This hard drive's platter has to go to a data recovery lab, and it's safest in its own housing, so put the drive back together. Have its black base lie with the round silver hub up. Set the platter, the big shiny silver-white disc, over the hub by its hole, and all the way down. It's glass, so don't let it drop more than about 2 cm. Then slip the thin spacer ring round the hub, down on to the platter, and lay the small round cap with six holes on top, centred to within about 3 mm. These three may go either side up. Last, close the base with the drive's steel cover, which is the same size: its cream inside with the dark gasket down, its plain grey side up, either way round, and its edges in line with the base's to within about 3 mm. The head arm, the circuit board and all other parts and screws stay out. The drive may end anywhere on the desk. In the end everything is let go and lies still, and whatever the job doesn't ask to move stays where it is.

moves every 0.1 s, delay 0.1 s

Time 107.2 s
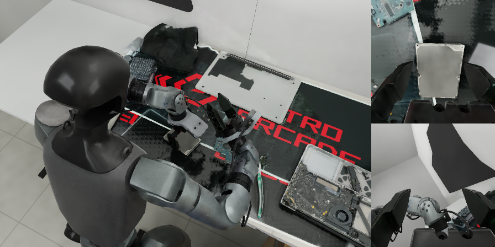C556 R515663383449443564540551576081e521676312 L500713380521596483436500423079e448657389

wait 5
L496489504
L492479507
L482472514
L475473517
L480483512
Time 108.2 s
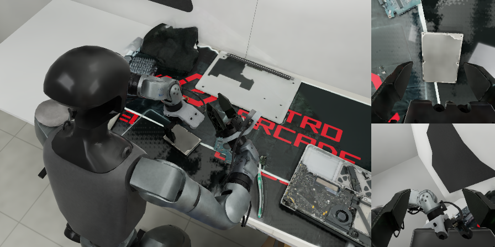C556 R515663383449443564540551576081e521676312 L494705386521596484438501422079e444654391

L492493501
L500498495
L501499498
L501499498
hold
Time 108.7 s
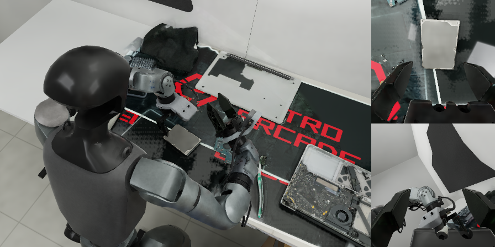C556 R515663383449443564540551576081e521676312 L492703387521596483437500423079e440651393

hold
hold
hold
hold
hold
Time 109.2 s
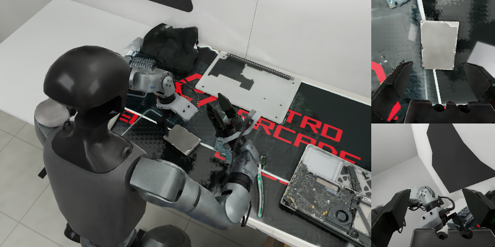C556 R515663383449443564540551576081e521676312 L492703386521596483436500423079e440651393

hold
hold
hold
hold
hold
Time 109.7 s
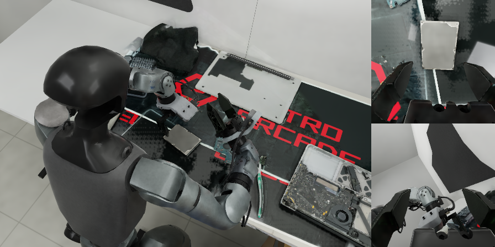C556 R515663383449443564540551576081e521676312 L492703386521596483436500423079e440651393

done
